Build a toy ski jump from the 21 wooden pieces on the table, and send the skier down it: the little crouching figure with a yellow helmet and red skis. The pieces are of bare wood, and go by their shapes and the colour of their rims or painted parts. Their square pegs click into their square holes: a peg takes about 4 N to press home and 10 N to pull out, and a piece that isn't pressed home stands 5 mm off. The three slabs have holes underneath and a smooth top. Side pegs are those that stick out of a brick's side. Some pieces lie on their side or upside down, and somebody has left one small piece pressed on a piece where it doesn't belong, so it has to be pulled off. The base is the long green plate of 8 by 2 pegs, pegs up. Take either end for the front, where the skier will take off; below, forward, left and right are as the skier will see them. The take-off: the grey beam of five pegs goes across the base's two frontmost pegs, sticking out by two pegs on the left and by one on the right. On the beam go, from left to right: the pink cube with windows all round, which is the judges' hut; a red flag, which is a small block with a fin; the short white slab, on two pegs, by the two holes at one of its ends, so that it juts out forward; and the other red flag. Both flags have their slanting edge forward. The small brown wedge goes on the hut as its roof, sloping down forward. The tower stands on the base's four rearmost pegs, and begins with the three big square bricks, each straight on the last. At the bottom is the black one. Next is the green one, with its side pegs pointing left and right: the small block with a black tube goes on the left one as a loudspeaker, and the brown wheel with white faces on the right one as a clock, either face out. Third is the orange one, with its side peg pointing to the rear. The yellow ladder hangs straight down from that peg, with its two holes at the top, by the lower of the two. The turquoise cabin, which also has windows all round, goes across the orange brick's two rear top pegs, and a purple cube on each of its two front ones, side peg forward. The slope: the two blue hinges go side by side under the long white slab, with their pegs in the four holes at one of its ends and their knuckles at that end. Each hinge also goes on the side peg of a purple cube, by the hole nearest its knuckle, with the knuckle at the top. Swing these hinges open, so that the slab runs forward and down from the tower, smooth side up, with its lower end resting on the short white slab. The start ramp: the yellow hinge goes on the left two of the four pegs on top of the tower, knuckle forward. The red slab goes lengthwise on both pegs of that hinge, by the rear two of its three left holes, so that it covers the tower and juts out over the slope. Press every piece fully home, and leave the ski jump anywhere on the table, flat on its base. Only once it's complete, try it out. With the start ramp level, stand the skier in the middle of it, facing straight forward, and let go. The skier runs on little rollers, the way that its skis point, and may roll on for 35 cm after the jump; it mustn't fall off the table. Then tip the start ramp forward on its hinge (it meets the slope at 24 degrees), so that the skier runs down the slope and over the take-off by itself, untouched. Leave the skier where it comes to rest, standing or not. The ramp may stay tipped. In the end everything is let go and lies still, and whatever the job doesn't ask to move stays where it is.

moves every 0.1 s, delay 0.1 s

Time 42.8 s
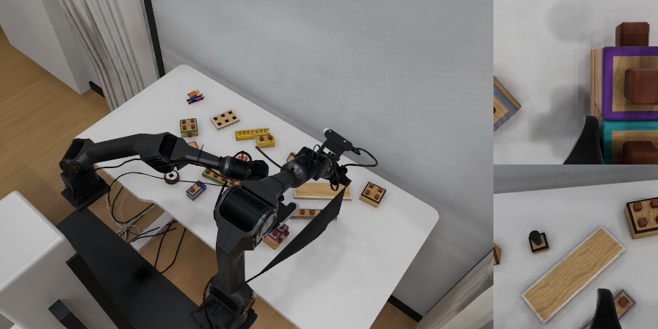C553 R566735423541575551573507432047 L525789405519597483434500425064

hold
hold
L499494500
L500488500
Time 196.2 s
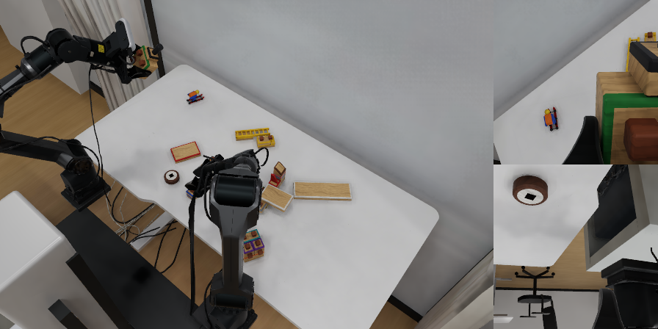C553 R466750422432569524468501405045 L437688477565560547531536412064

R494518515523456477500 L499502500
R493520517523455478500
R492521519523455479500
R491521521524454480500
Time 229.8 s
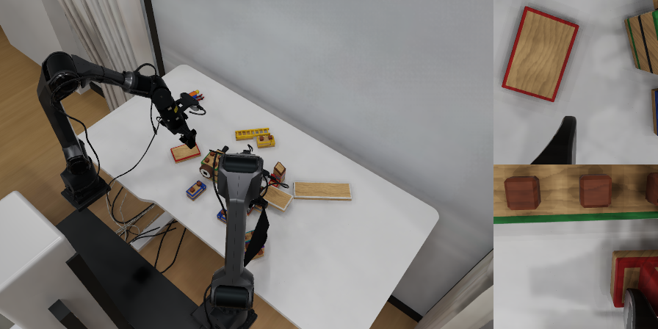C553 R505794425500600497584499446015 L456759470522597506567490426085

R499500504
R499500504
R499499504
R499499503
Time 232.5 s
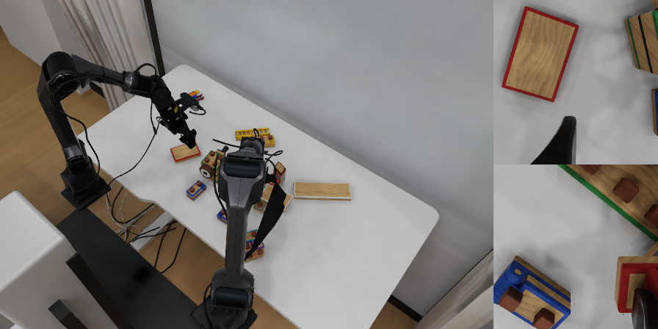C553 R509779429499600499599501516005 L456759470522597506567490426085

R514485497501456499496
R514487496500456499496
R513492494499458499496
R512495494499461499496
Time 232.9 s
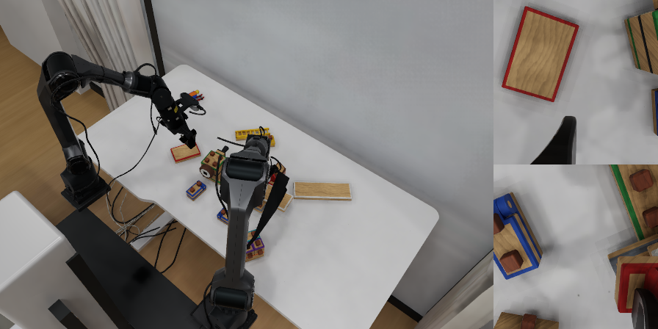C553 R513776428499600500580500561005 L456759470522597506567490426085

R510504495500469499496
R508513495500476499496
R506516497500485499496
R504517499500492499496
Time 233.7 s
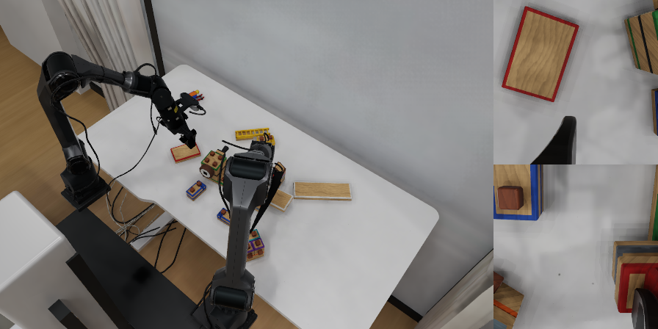C553 R515781426499600499552501585005 L456759470522597506567490426085

R503501499
R503501500
R502501500
hold
hold
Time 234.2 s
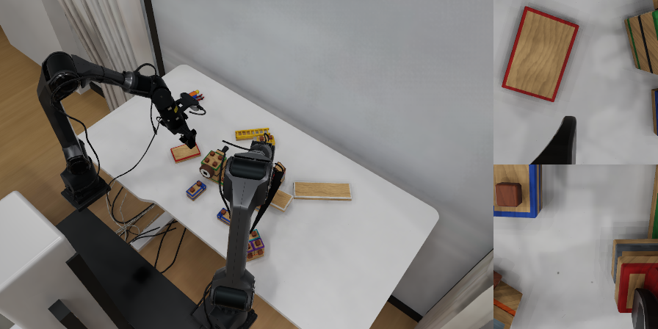C553 R516781426500600499552501585005 L456759470522597506567490426085

hold
R501501500
R502503500
R501504500
R501504501
R500503500
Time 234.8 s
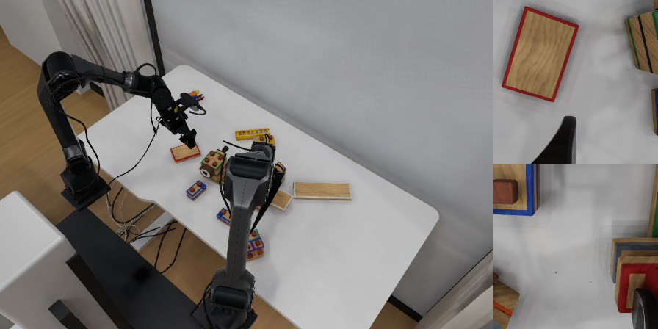C553 R516782426500600499552501586005 L456759470522597506567490426085

hold
hold
hold
hold
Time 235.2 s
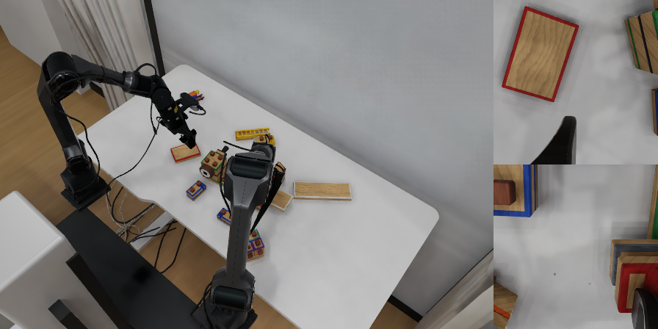C553 R516782426500600500552500586005 L456759470522597506567490426085

R499502500
R500504500
R500505500
R500506500
R500505500
R500504500
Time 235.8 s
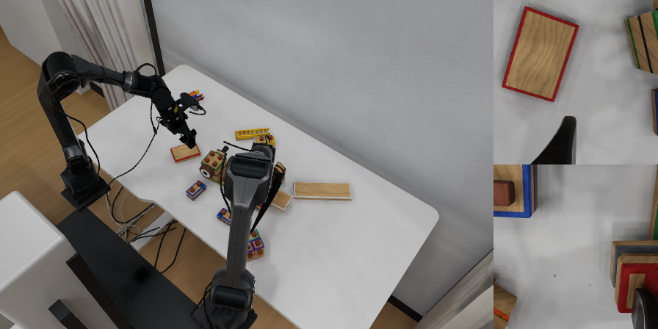C553 R516783427500600500552500586005 L456759470522597506567490426085

R499503498
R499501498
R499501498
hold
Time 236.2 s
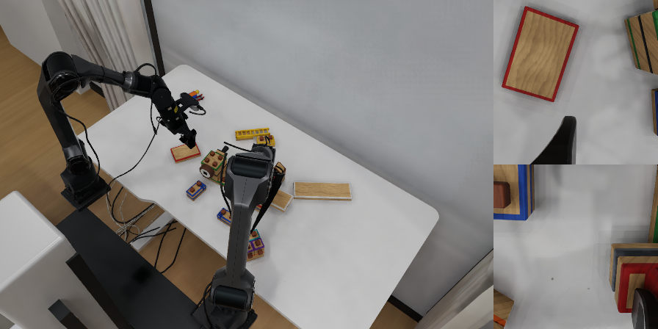C553 R517784427500600500552500586005 L456759470522597506567490426085

hold
R499506497499500500496
R499512495498500500496
R498514493497500501496
R498515491496500501496
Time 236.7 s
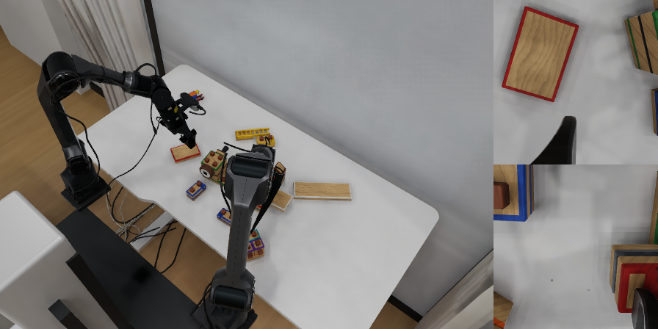C553 R516785427500600500552500586005 L456759470522597506567490426085

R498515489495500501496
R498513489495500501496
R498514488495500501496
R497515488495500501496
R498515488495500501496
R498515487494500501496
R498510491496500501496
R499505496498500500496
R500502498499500500496
R500500500500500500496
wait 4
R500501500500500500523
R500501500500500500523
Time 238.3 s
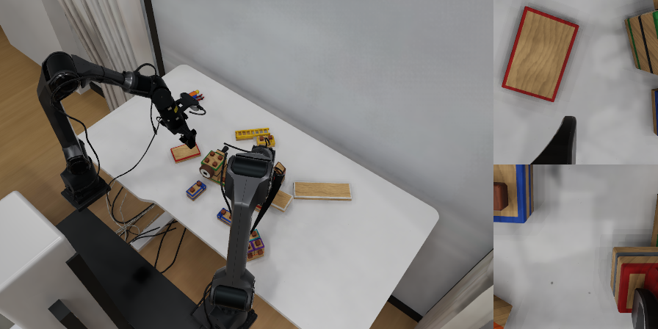C553 R516786427500600500552500586008 L456759470522597506567490426085

R500501499500500500516
hold
hold
R500498502
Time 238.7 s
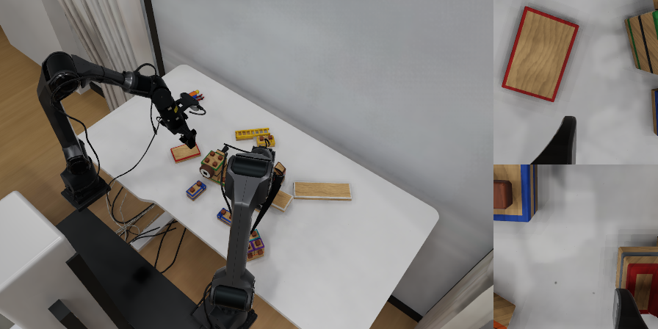C553 R516786426500600499551501586027 L456759470522597506567490426085

R500499501
R500493501
R500487502
R498472501
R495459501
R471464496500502500500
R448475491500503501500
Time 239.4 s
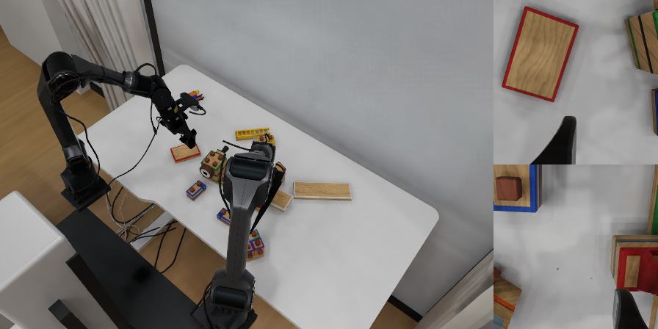C553 R516779426500600500552500586027 L456759470522597506567490426085

R434494484500504501500
R433506478500504501500
R451518482500504501500
R467524490502503501500
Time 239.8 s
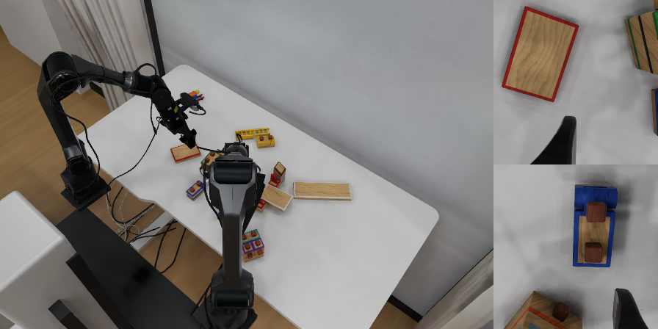C553 R496777420500600498554502584027 L456759470522597506567490426085

R483522497502502501500
R492520499
R496512500
R496506500
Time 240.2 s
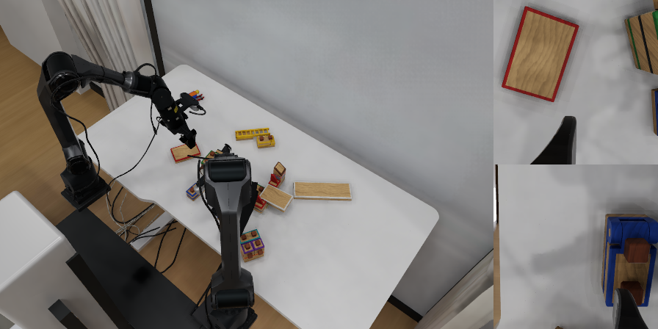C553 R491784418499600499555501583027 L456759470522597506567490426085

R496502501
R496501500
R497501500
R497501500
R497501500
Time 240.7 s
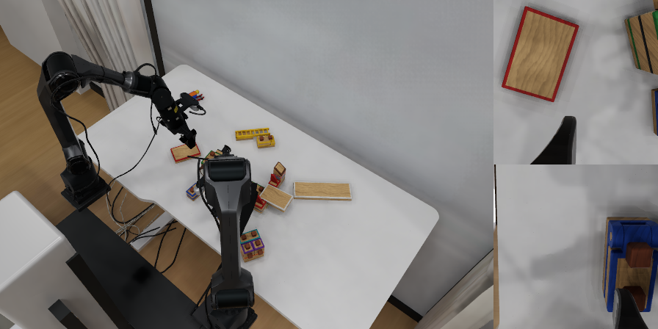C553 R491784418499600500555501583027 L456759470522597506567490426085

R498501500
hold
hold
hold
R499506500500500500526
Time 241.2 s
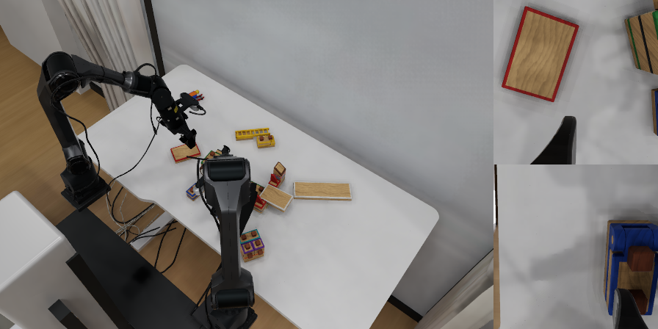C553 R491785418499600500555501583027 L456759470522597506567490426085

R499512500500501500526
R499518499500501500513
R499521500
R499519500
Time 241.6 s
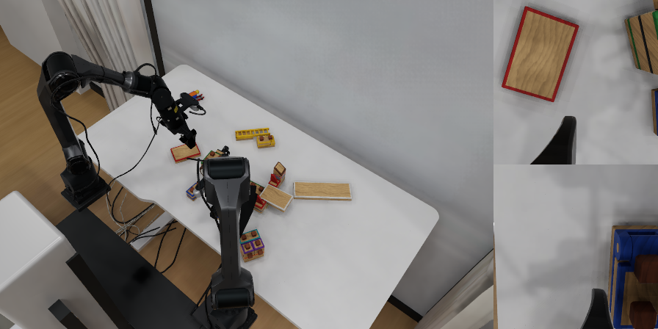C553 R490789418499600500556501583053 L456759470522597506567490426085

R499517501
R500511501
R500508501
R500504500
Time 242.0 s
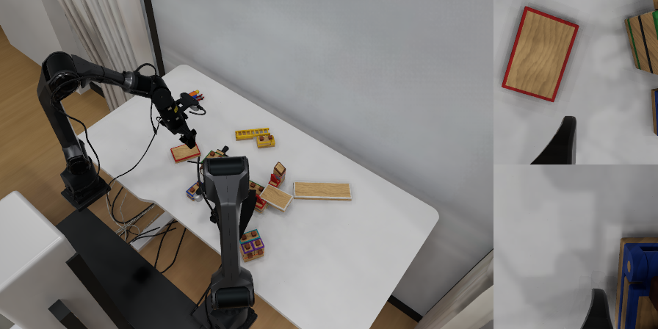C553 R490794418499600500556501583053 L456759470522597506567490426085

R500502500
R501500500
hold
R501500500500499500460
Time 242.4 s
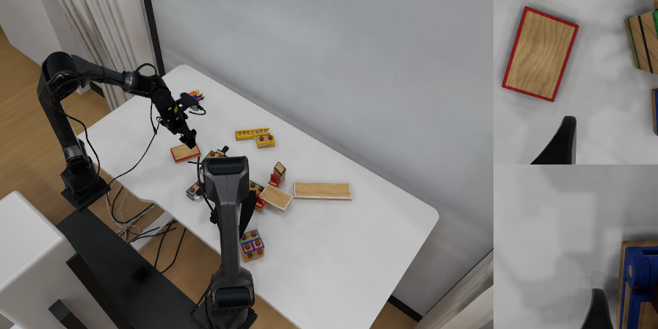C553 R490795418499600500557501582053 L456759470522597506567490426085

R501500500500499500460
R501500500500499500462
R501500500500500500470
R501500500500500500470
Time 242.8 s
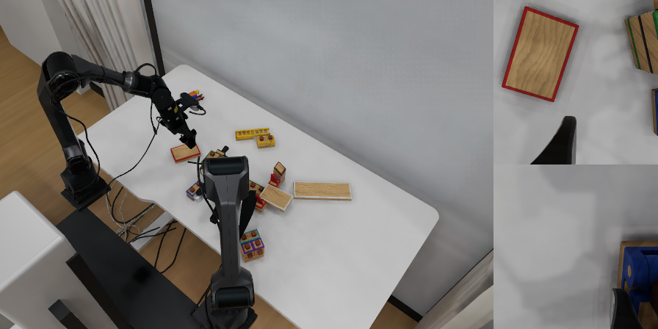C553 R490795418499600500557501582031 L456759470522597506567490426085

R500500500500500500470
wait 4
R500494500
R500488500
R509476499500499500490
R518467499
R540470492499497500490
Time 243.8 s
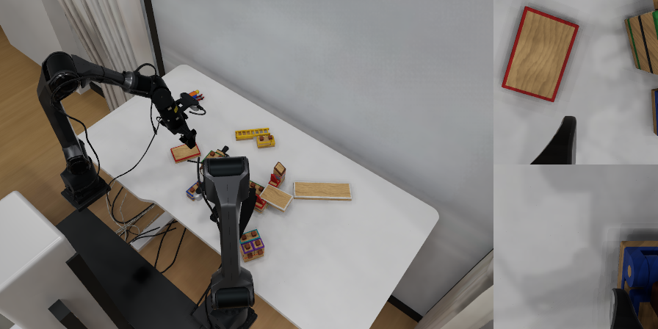C553 R491791418499600501555500583031 L456759470522597506567490426085

R558477486499496500490
R570486478499494500490
R572491473499494500490
R570494466499493500490
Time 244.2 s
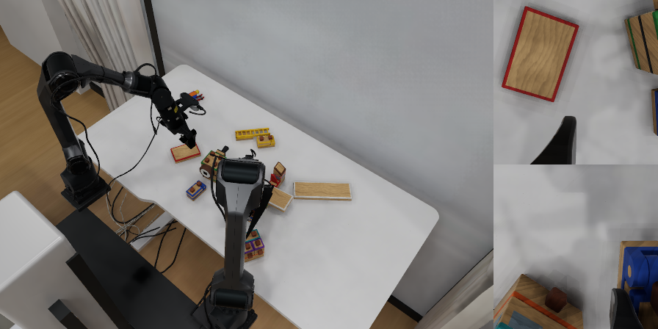C553 R510785414500600500551500586031 L456759470522597506567490426085

R568495462500493500490
R560499461501493500490
R553503462501494500490
R539512471501495499490
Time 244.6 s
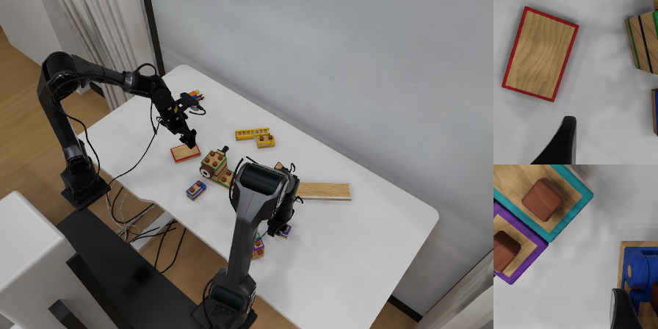C553 R532784401499600498545502589031 L456759470522597506567490426085

R528519478502496499490
R514520488
R506518494
R501511499
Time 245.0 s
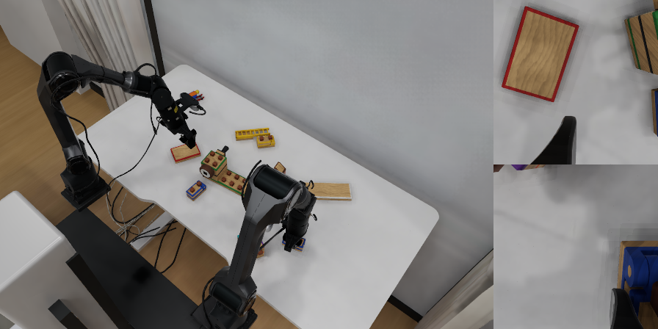C553 R541790394500600500540500592031 L456759470522597506567490426085

R500505500
hold
hold
hold
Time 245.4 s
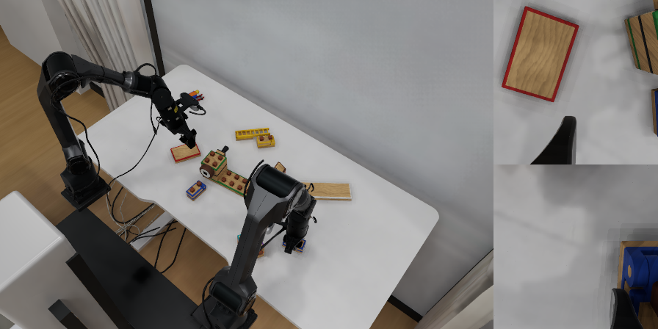C553 R541792394500600501539499592031 L456759470522597506567490426085

R499504498
R500507498
R500509499
R501508500
R501506500
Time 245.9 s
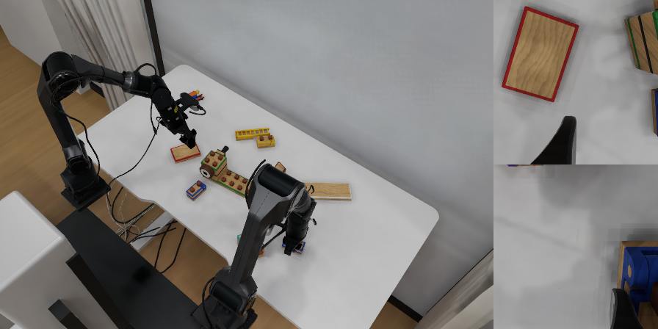C553 R541794394499600500540500592031 L456759470522597506567490426085

R500504500500501501490
R500502500
hold
hold
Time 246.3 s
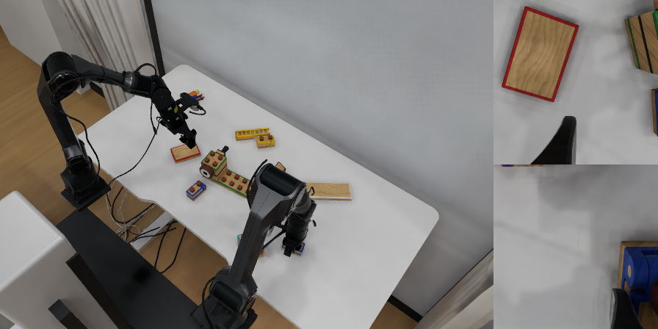C553 R541795393499600500540500591031 L456759470522597506567490426085

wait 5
R501501501500501500523 L500496503501500499500
R501501501500501500523 L499492507502500498500
R501494501500500500519 L496483515505499496500
R502485502 L494475522507499494500
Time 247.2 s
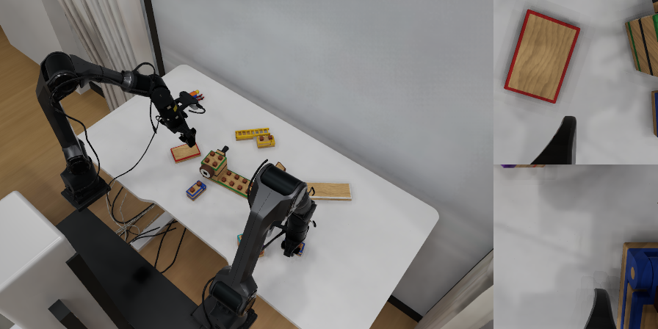C553 R541796393498600500541501591052 L456757471523597508567490427085

R501468505500499499500 L490466528509499492500
R499454507500497499500 L487461532511499491500
R488449525499487498500 L486464528511499492500
R478450540499478497500 L486468524510499494500
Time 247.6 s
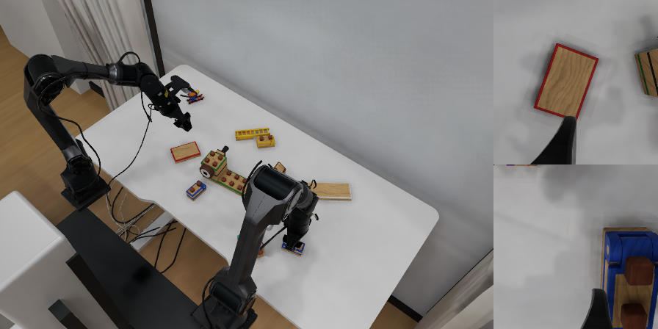C553 R541786396499600501540499592053 L453747480532593517568490428085

R464462553498470495500 L489478516507499496500
R456472557498466494500 L492485511505500498500
R447482556498465493500 L495492506503500499500
R443489554499466493500 L497496503
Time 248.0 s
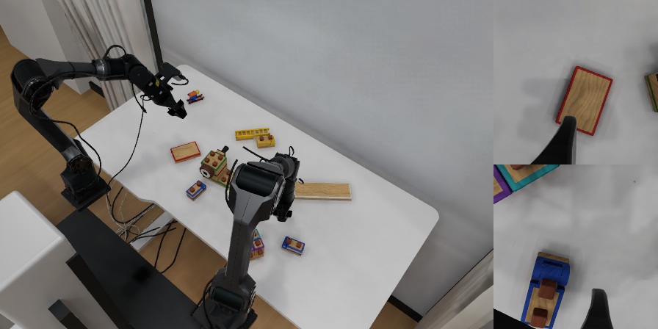C553 R530774414504600502508497600053 L450740485537590525569491428085

R437493548499467492500 L499498502
R434493545500468492500
R429494538501469492500
R427494534501470492500
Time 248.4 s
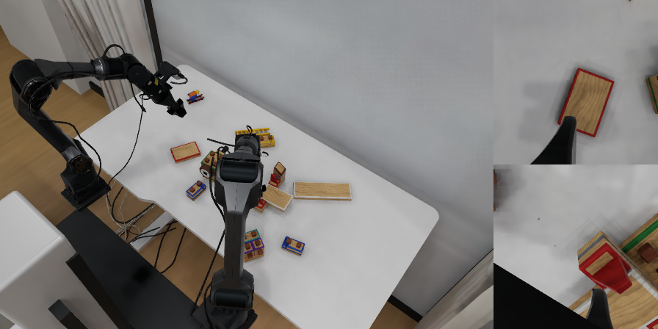C553 R508773432509599506471497596053 L450739485537589525569491428085

R423496528502471492500
R421498525503471492500
R425505518503473492500
R429511514504475492500
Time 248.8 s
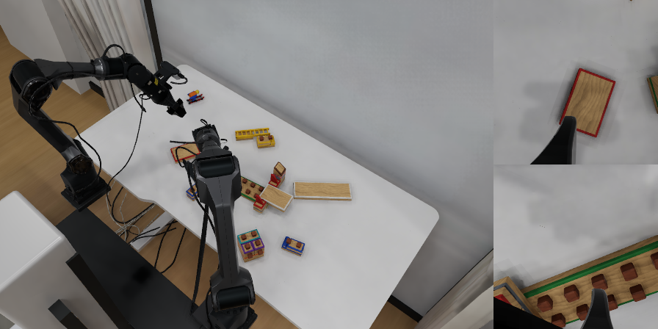C553 R482773442513598513441497581053 L449739485537589526569492428085

R448521509503482494500
R464528507503487495500
R482526507502493497500
R493520508503496499500
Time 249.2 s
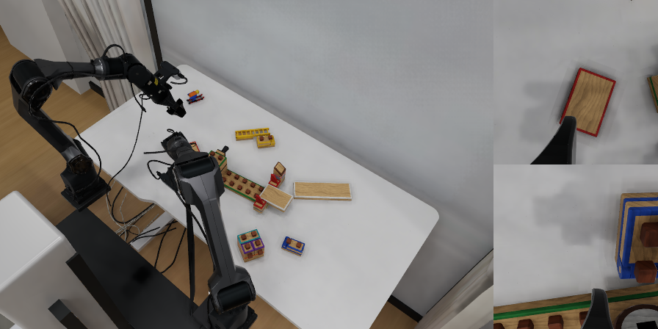C553 R465781443516597517425501567053 L449739485537589526569492428085

R498508506503498499500
R498500506503499500500
R500497503
R500497502
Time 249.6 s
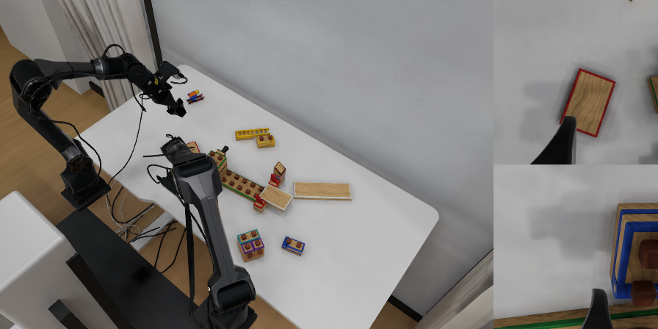C553 R464785445515597518424500565053 L449739485537589526569492428085

R500497502
R500497502
R500497501
R500498501
R500498501
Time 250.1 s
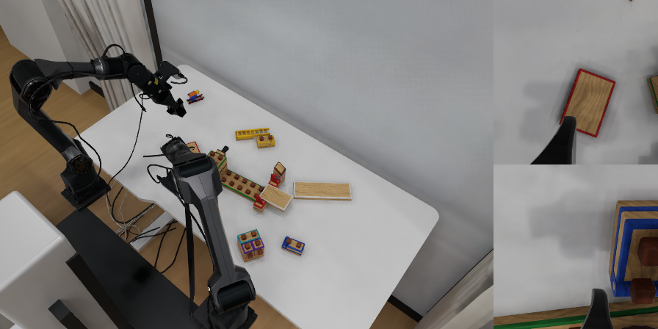C553 R464785445516597519424500565053 L449739485537589526569492428085

hold
hold
hold
hold
hold
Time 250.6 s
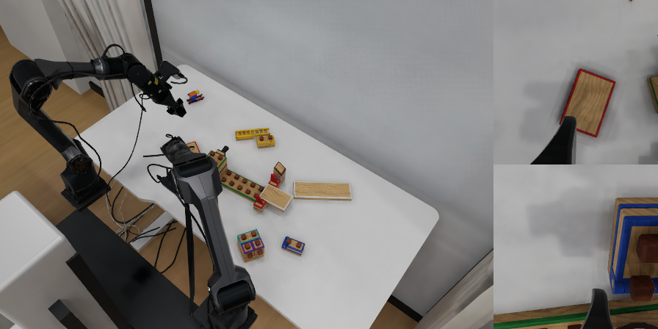C553 R464785445516597519424499565053 L449739485537589526569492428085

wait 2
R501506501
R501512503
R502519505
R504525505
R504524506
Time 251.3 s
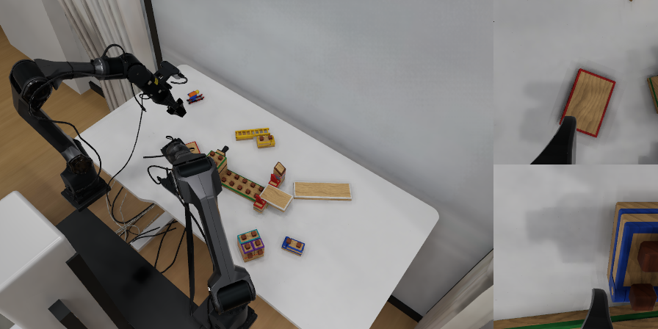C553 R464788446516597519424499565053 L449739485537589526569492428085

R504520507
R503514506
R503510505
R502506504
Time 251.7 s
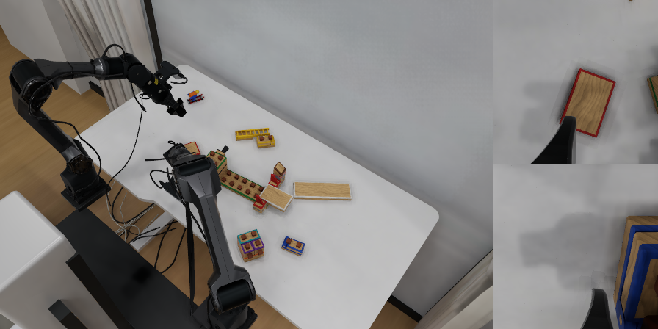C553 R465794446516597519423500564053 L449739485537589526569492428085

R502504504
R502503504
R502503503
R502503503
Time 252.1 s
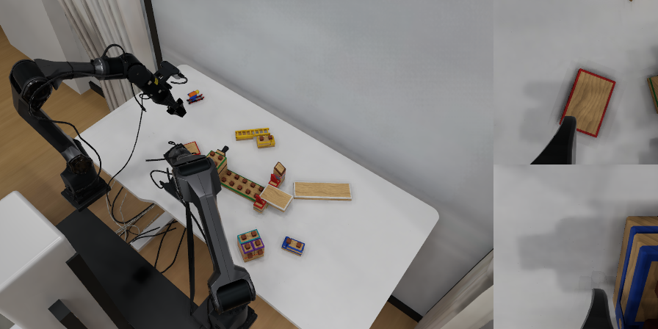C553 R465794447516597519423499564053 L449739485537589526569492428085

R502503502
R502503502
R501501501
hold
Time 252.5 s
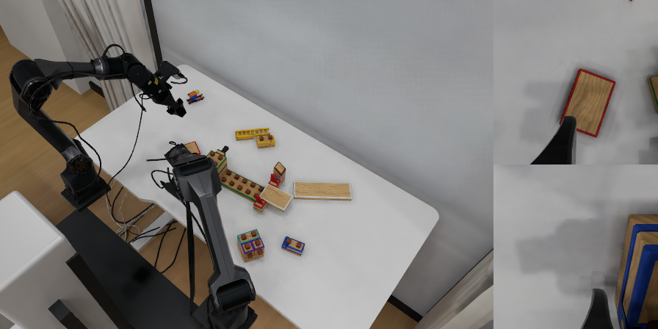C553 R465795447516597519424499565053 L449739485537589526569492428085

hold
hold
R500500500500499500460
R500500500500499500460
R500500500500500500462
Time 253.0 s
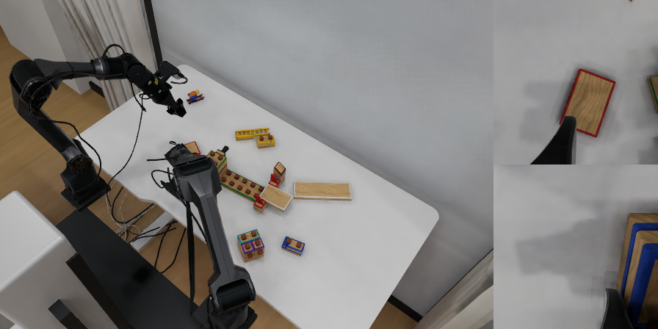C553 R465795447516597519424499565035 L449739485537589526569492428085

R500500500500500500470
R500500500500500500470
R500500500500500500470
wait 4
R500492500
R500485500
R498466500501502501490
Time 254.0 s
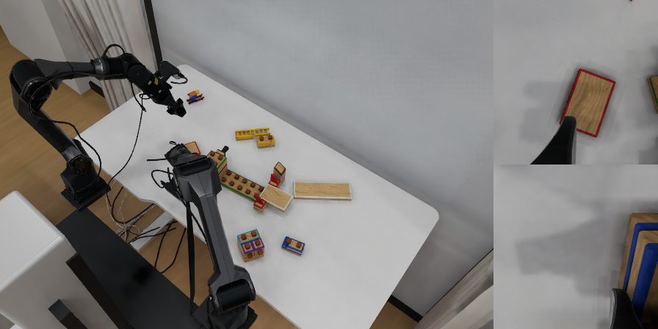C553 R465795448515597520424499565031 L449739485537589526569492428085

R496449499502504503490
R491436493504515510490
R486432487505525517490
R487441481505536522490
